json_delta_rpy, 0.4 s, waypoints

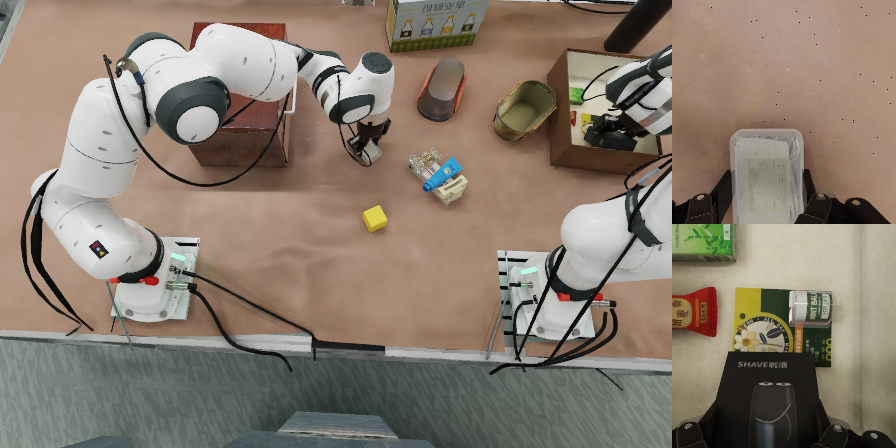R 420 -737 59, 14 -1 -99, -13 -99 -1, 73. L 380 -38 19, 0 0 -100, 64 -77 -1, 58. Camera -248 27 1080, 34 2 -94, 4 -100 0

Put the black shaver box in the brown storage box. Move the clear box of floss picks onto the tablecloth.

{"right": {"position": {"x": 20.6, "y": -4.7, "z": 1.8}, "rotation": {"roll": -2.1, "pitch": -12.7, "yaw": 1.6}, "grip": 0.38}, "left": {"rotation": {"roll": -0.1, "pitch": 0.0, "yaw": 0.0}, "grip": 0.21}}
